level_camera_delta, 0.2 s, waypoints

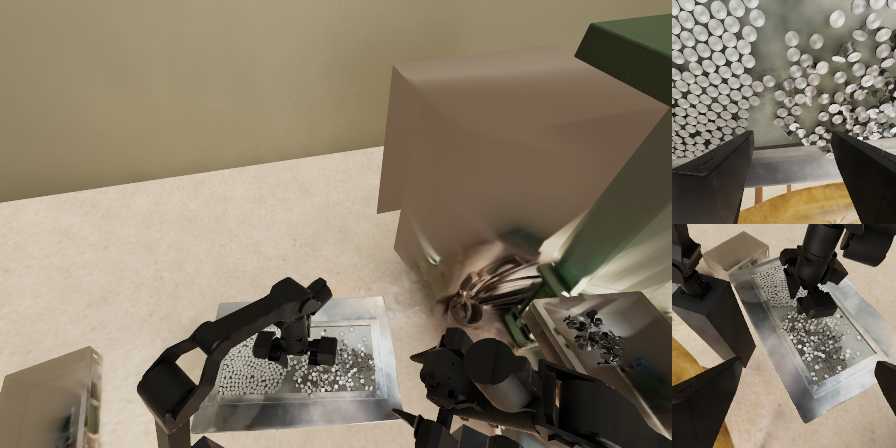R 109 570 160, -68 66 33, 44 1 90, 86. L -105 803 269, -2 97 -23, 99 -1 -11, 49. Camera 847, -1 74 67, 100 2 0

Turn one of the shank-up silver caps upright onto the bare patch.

R499500500500500500500 L506518472486426496463
